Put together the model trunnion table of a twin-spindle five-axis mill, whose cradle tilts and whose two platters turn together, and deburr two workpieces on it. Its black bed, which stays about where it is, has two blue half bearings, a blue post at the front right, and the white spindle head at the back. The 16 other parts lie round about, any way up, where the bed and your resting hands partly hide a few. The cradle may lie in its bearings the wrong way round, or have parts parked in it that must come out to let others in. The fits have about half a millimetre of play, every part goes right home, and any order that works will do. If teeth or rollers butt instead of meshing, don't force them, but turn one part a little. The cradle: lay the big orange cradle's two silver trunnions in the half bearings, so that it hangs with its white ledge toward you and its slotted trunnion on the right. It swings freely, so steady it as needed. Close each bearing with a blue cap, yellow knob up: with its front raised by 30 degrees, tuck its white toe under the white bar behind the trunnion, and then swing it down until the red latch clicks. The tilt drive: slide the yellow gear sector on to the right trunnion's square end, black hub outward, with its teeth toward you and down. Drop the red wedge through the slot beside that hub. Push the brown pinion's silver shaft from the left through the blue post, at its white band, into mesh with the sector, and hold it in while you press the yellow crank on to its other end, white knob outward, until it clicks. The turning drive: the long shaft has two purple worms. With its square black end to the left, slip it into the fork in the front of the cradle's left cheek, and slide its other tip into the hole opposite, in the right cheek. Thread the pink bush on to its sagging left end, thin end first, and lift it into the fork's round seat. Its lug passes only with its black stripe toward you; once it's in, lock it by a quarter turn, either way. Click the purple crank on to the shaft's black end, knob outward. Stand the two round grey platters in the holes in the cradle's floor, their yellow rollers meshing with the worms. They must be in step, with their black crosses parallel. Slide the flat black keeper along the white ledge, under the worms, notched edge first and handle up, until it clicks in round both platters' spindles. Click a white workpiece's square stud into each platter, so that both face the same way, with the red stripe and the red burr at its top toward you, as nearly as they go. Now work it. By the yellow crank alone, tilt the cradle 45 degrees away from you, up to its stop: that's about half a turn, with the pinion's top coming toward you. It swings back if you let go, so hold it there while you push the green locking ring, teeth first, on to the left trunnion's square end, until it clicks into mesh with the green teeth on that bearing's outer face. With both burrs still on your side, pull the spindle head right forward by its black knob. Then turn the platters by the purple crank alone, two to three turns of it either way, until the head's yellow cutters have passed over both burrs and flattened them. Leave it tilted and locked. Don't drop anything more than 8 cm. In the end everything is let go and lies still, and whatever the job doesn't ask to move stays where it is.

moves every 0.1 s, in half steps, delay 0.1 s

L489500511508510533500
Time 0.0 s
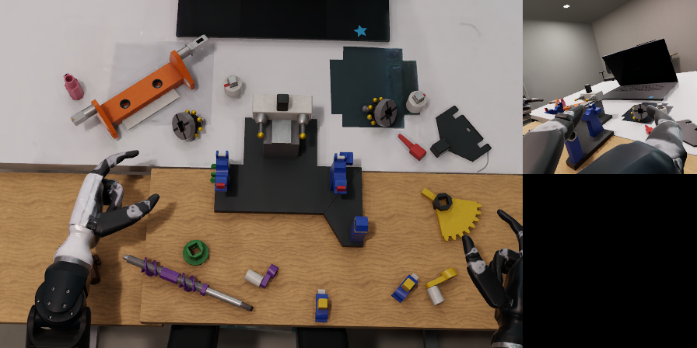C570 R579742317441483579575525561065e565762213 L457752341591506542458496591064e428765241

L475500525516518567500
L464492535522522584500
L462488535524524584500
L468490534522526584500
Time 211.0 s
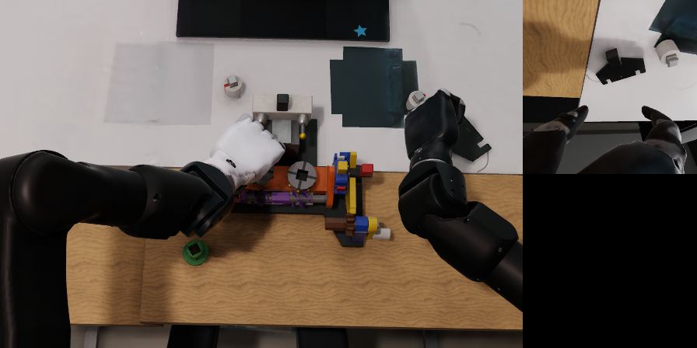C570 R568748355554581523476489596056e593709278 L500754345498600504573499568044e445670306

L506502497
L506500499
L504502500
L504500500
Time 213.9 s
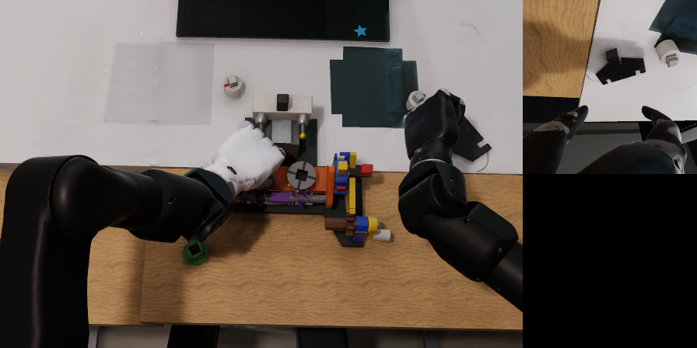C570 R568748355554581523476489596056e593709278 L501761345498600505574498567044e452673306

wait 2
L500502498
L500500500
L500500500500500500523
Re498510496 L502500500500500500523
Re498510496 L500500500500500500513
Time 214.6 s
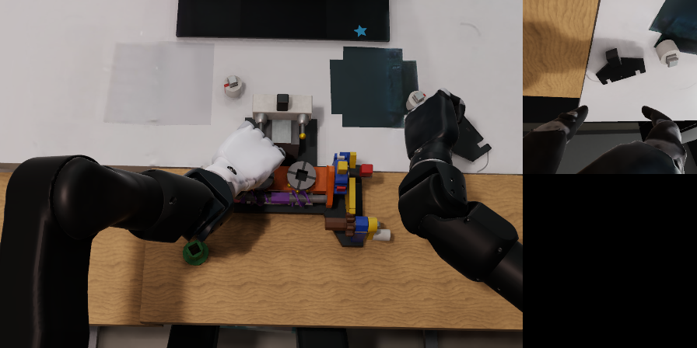C570 R568748355554581523475489596056e593709278 L501761345498600505574498567050e452673306

hold
hold
hold
hold
R502518546517480472490 L500474498
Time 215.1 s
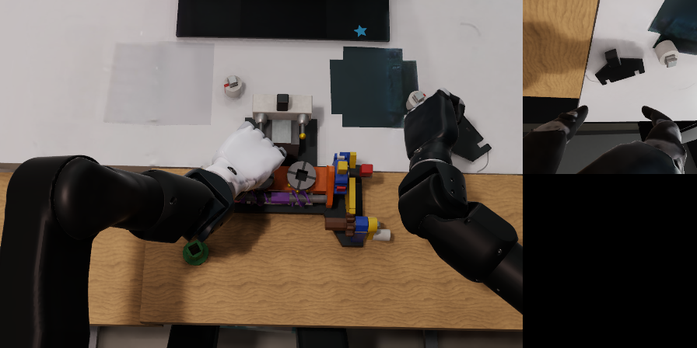C570 R568748355553582523475489596056e593710278 L501761345498600505574498567056e452672306

R503536592532458446490 L500450496
R486562584524446435495 L487438477506516487500
R476570565516444434500 L473438461515532474500
R467572544507442439500 L446454436520544463493
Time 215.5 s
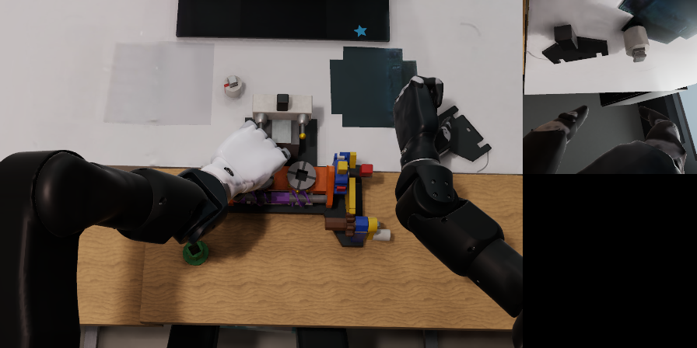C570 R567754371566551554444486581052e587714280 L502753341505600508580491559056e447667305

R465574530501444439500 L430466420525552459493
R485564522497466462500 L433484411535542457495
R504554520498488486500 L445498412543530458500e369602482
R504526514e464530498 L468512405551518458500e264748400
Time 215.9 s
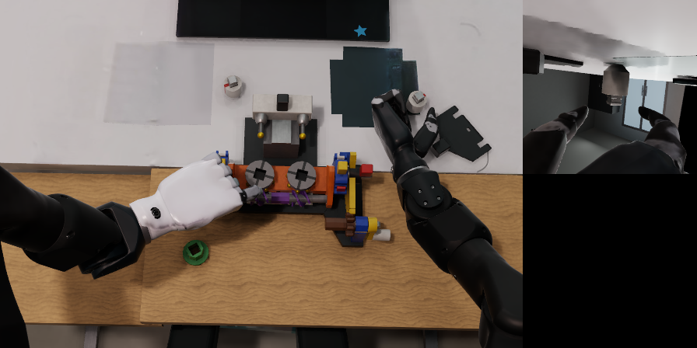C570 R564767377559529575420509560052e578719282 L493743326538588526588456520053e424672302

R498512504 L477518410557504453500
R494506499 L470512421576490444500
R498504498 L461512414595484436500
L452520437577478452500
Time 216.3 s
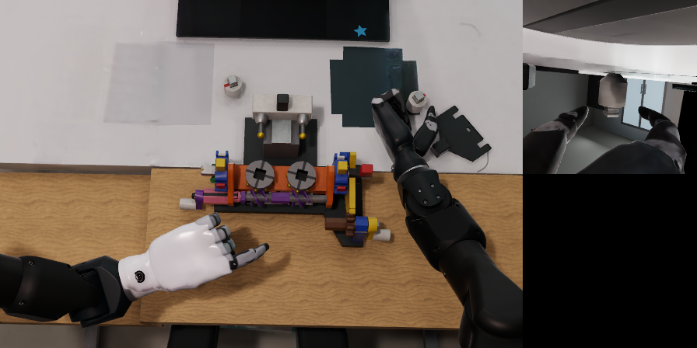C570 R564769378559528575420509560052e573722282 L497742309565567537574433493052e401703291

L447530458557474469500
L451534476532476484500
L469532490507482495500
L488514499500492498500e492524469
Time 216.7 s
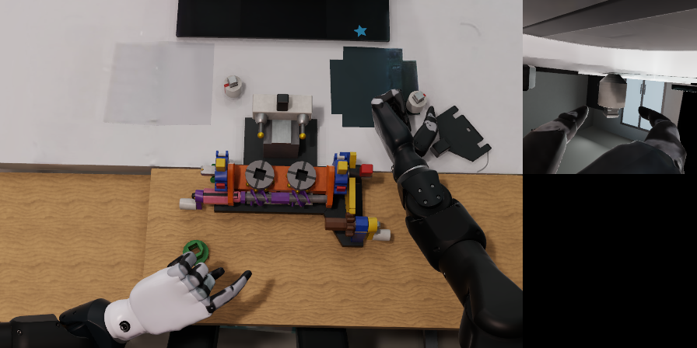C570 R564769378559529575420509559052e574722282 L491745302570542558563425478052e393729272

hold
hold
hold
hold
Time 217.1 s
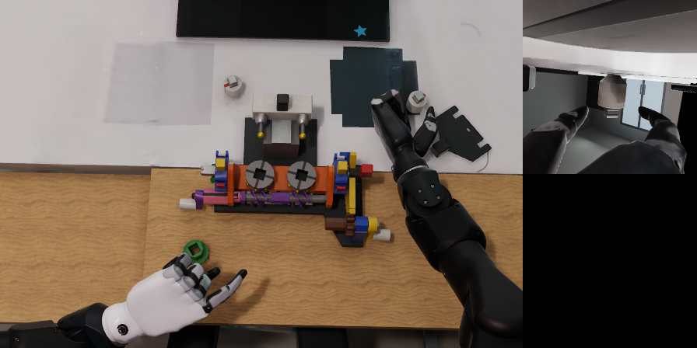C570 R564769378559529575420509559052e573722282 L490745303569541560562425479052e392731269

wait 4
R503506506
R505512511
R503512512
R495510511
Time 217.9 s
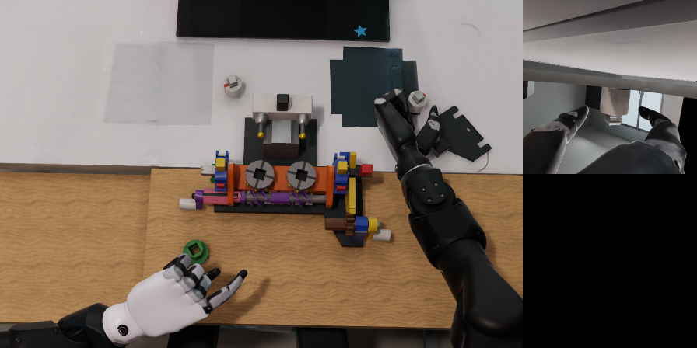C570 R566770379559528576420510559052e571723282 L490745303569541560562425479052e392732269

R491504507500500502463
R492498503502502502463
R494496503502500502488
R496496502502500502488
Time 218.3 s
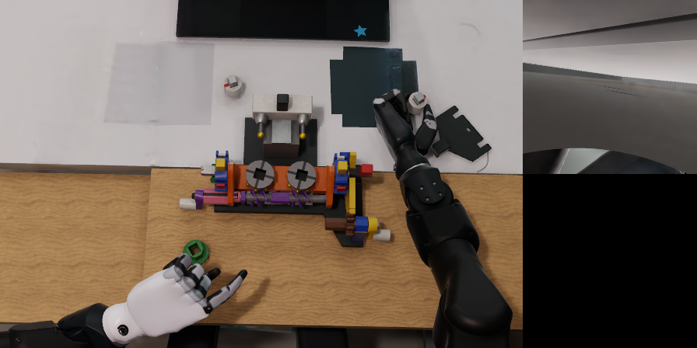C570 R565772380559529575420510559029e566724283 L490745303569541560562425479052e392732269

R496494502502502502488
R498480502
R504468502500502500490
R512454501
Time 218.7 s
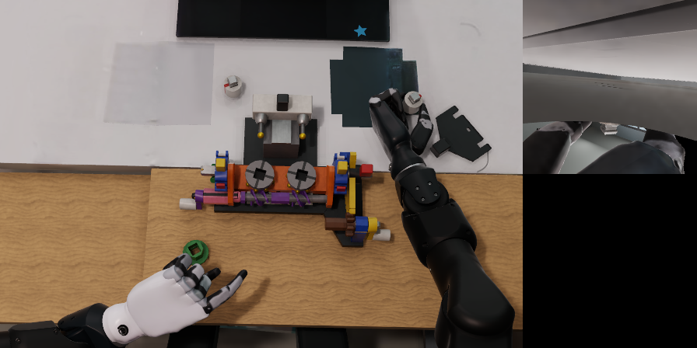C570 R563771380559530575420509559029e568723282 L490745303569541560562425479052e392732269

R517440504
R513454505
R509476505
R508492503
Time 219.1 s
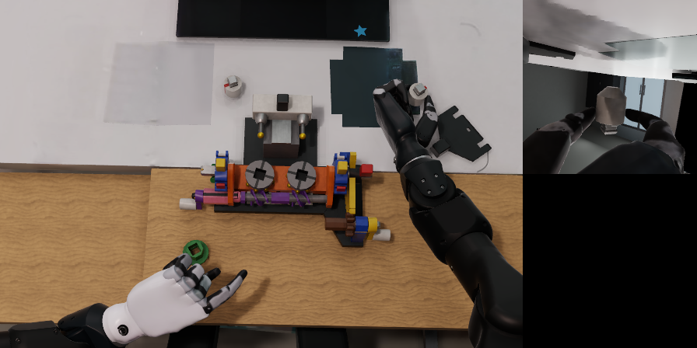C570 R564764380559529575420509559029e576719283 L490745303569541560562425479052e392732269

R506498501
R506496501
R504496502
R506496501
R502498502
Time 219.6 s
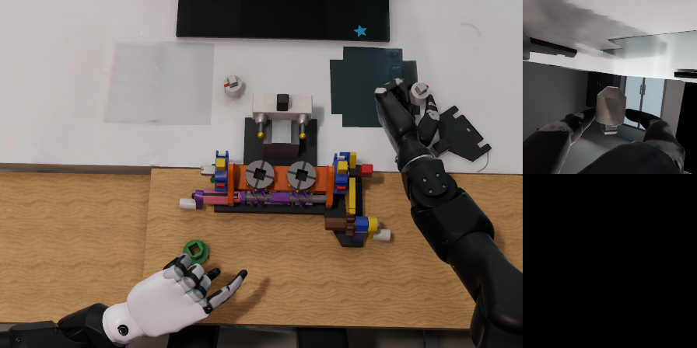C570 R565763380559529575420509559029e577718283 L490745303569541560562425479052e392732269

hold
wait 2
R485476456484496518490 L520538518
R471452413468494536490 L539576538498500500500
R471424393465490543490 L545568543
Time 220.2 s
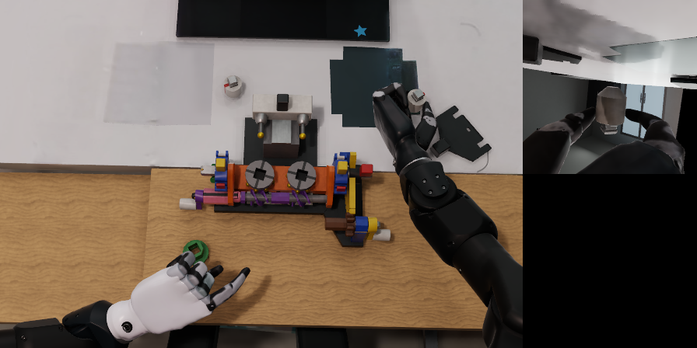C570 R562763375556540572419508558029e582715281 L492750305569540560563425478052e395734269

R480414388463492545490 L543538535e549550492
R481412390465492543490 L526510519e526538479
R481420395467492540490 L505500511
R472434401467492540490 L498504502
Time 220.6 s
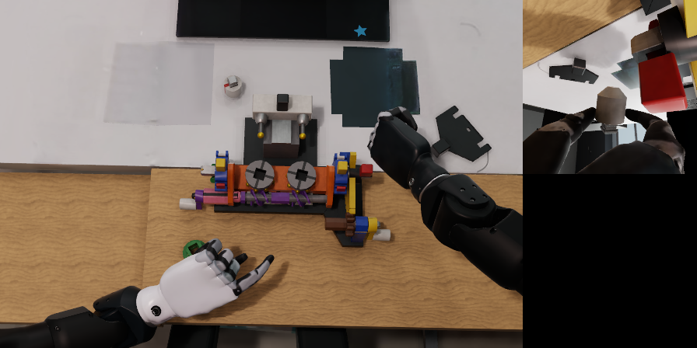C570 R554750352534574558415497553029e601704273 L499756310570540559562424478052e404742269

R467446409467494540490 L496506502
R448474422465494541490 L498502502e501520474
R433494432463494543490e506490497 Le500522470
R415526444463494543490e487512512 L496502502
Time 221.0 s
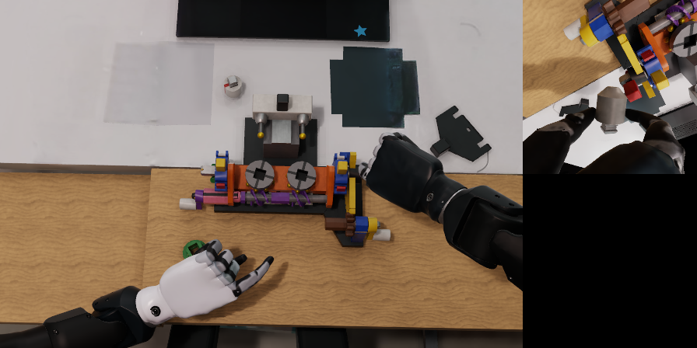C570 R544742335506593536416485552029e608699268 L499756311569541559562425478052e404744267

R401544451463492543490
R388552455461492545490
R383562450457492547490 Le504516479
R383564448457492547490 Le503518477
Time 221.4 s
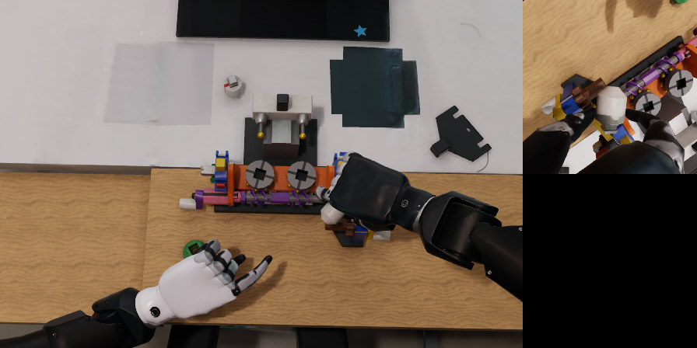C570 R526748325476596510420474554029e603705271 L499756310569541559562425479052e404745265

R383566448457492547490
R406546455466494538490e447556512
R431530460473496529490e463536509
R465512478486496516490
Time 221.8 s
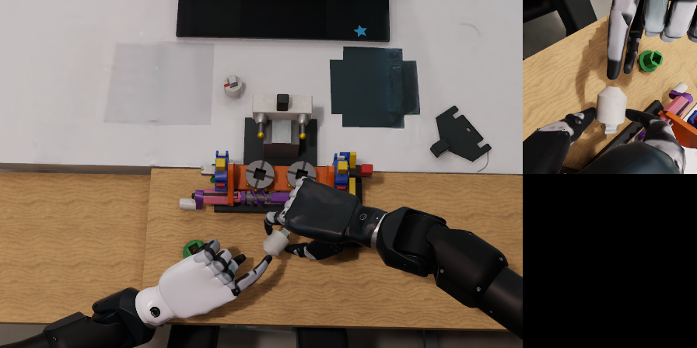C570 R507758317450585484426467558029e593717273 L499757310569541560562424480052e404747263

R487504494497500506490
R496500498
hold
hold
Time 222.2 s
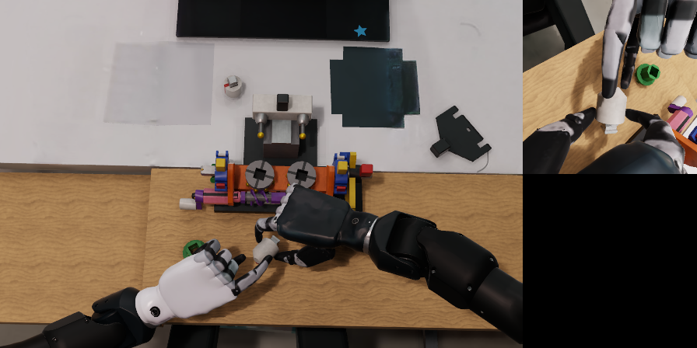C570 R505758315447582481426466558029e592719274 L499757310569541559562425479052e404747262

hold
L507504505
L511506509
L513504508
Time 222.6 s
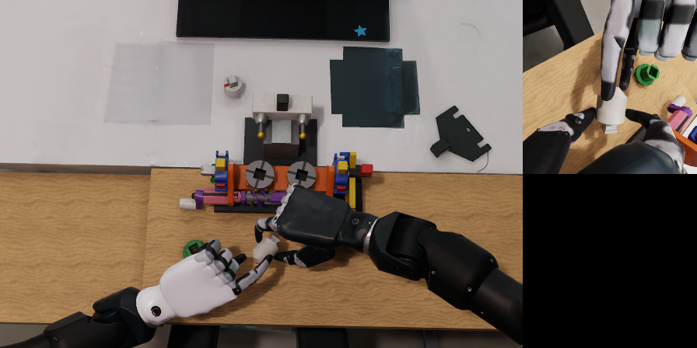C570 R505758315446582481427465559029e592719274 L499758311569542560563425480052e405748262

L511502507502502498500
L511502509502502496500
L511500509e516512498
L511496505e514510496
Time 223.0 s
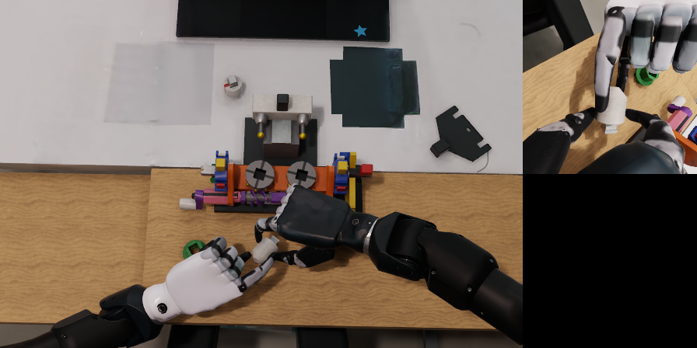C570 R505758315446582481427465559029e592719274 L501759312569541559562424480052e408749263

L509496509
L505498507500498498463
L503500506500498500463
L503500506500498500487
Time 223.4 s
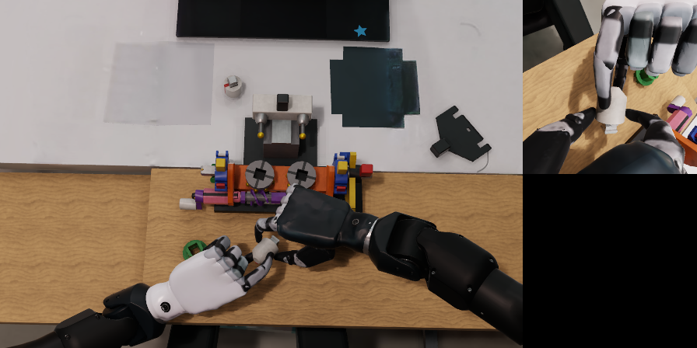C570 R505758315446582481427465559029e592719274 L502759312570541558561424480028e409750262

L501494506502498500489
L500494504502498500489
L500496504500498500489
L500496504
L500498504
L500498504
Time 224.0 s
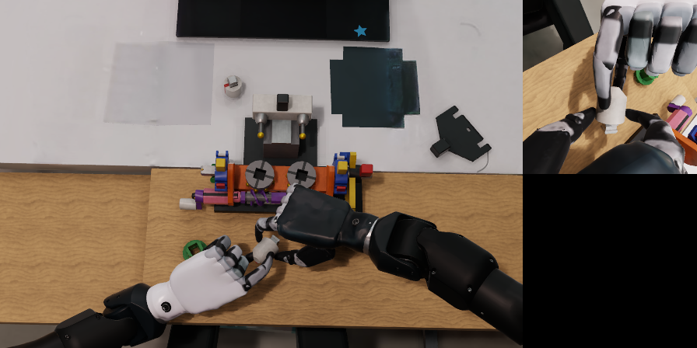C570 R505759315446582481427465559029e592719274 L502759312570541559562424480028e409750262

L500498504
L500496504
L500496504
hold
hold
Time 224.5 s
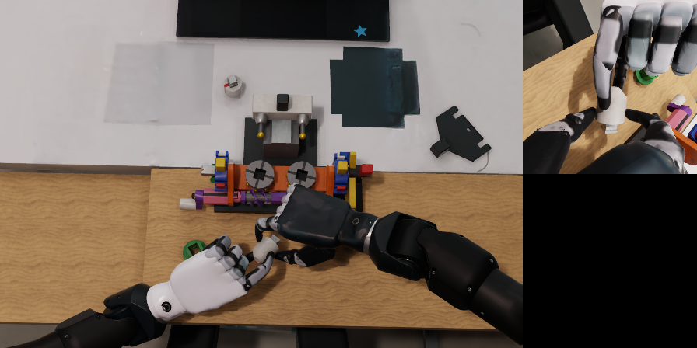C570 R505758315446582482427465559029e592719274 L502759312570541559562424480028e409750263

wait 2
R498500498500500500523
R498500498500500500523
R498500498500498500513
R504504503
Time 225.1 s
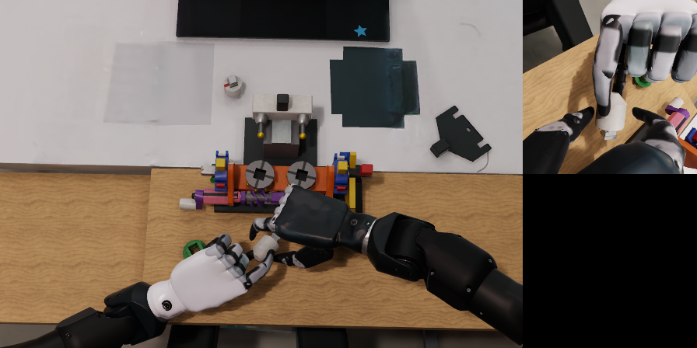C570 R504758315446582481427465558040e592719274 L502758313569541559562424480028e409750263

R504502503
R502500504
R502502502
R515486504
R527468509
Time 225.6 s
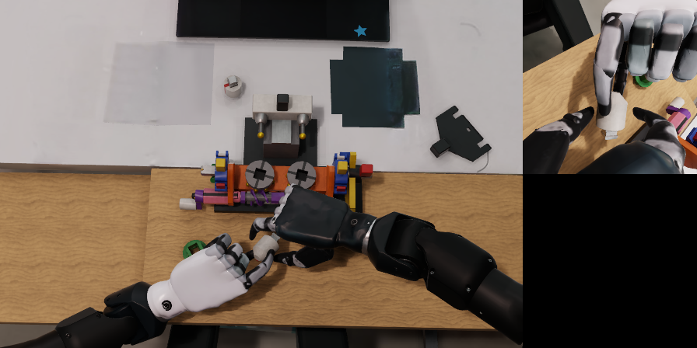C570 R504758315446582481427465559041e592718274 L502758313569541559562424480028e409750263

R538458512500502498500 L501494506492498503490
R540454513 L500488514485496508490
R562458499486516486500e553434490 L498464534462488523490
R587460485471528475500e570420475 L495442559444482535490
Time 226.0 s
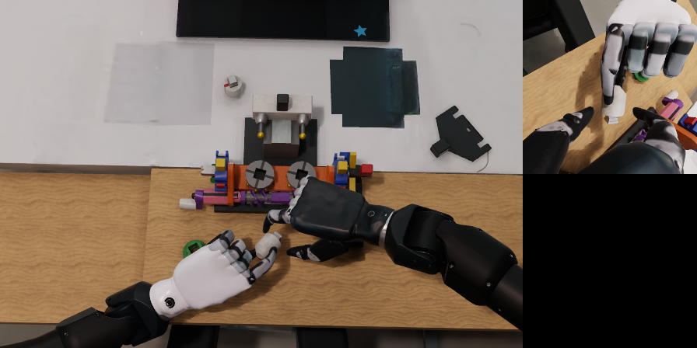C570 R510751316446581480428468562041e597713273 L503759315565552556567426492028e408748265

R608462477466534468500 L498422565442482535490
R614460476464538468500 L500420566446482535490
R573472485479524478500 L502438570446482537490
R532484498497508490500 L503446576446480537490
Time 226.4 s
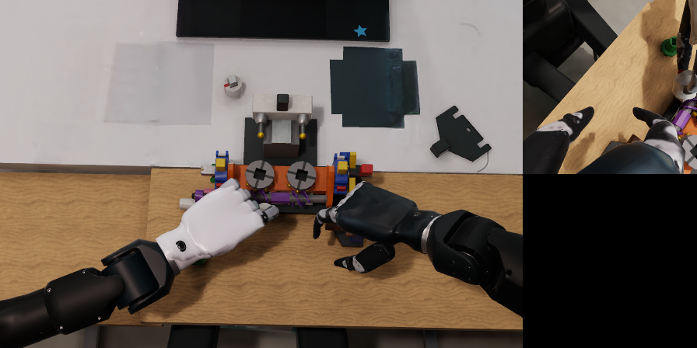C570 R527745312455584470442497581041e608700268 L502752327538588528582454533028e409736279

R506494499 L504458580444480537490e576416596
L508468580444480535490e591416586
L510484563464484522490
L509496543483492512490
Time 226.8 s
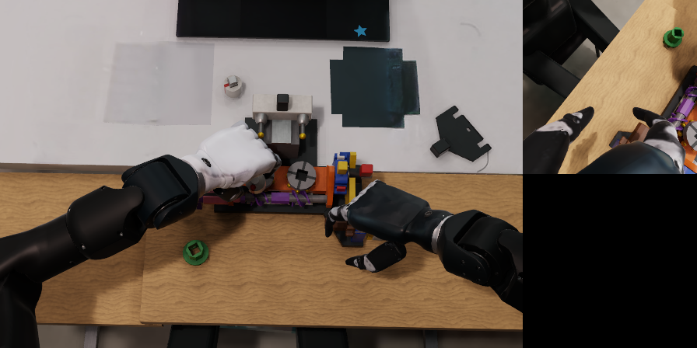C570 R529744312456585471443499582041e610697267 L500749340513599492582494557028e420722295

L506502517493498505490
L501506506
hold
hold
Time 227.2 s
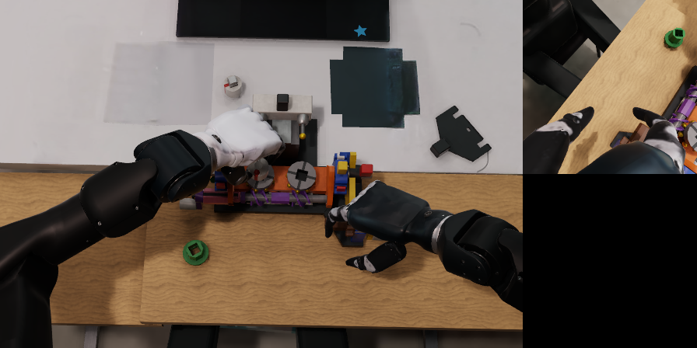C570 R530744311456585470443499582041e610697267 L501750344509599487581500559028e425718298

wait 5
L500504500498502500490
L502506500496504500490
L502510500
L502510500
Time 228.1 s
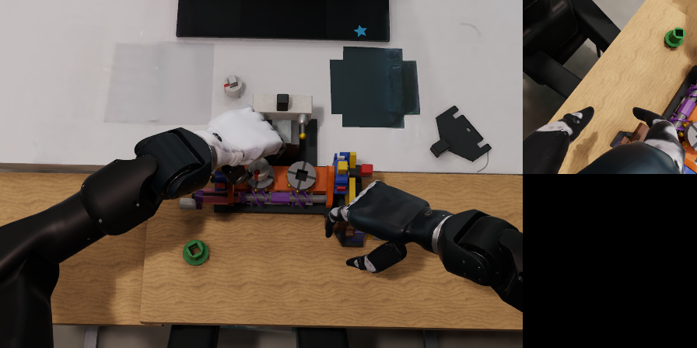C570 R530744311456585470443499582041e610697267 L502750344509599485582501557028e426718298

L500512500
L500514500
L500512500
L500514500
